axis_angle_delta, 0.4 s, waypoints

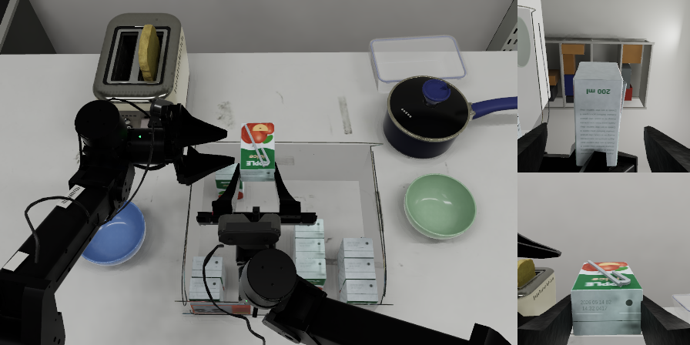R 347 15 262, 99 -2 14, -2 -100 1, 50. L 388 68 260, -3 -100 0, 3 0 100, 70. Camera -24 6 898, 50 1 -87, 0 -100 -1

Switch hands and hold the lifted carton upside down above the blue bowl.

right position: 0.0 -0.1 0.1; rotation: -0.17 0.08 -0.98 0.2; gripper: 3.9
left position: -0.2 -3.1 0.2; rotation: -0.11 -0.13 0.99 0.3; gripper: 7.0
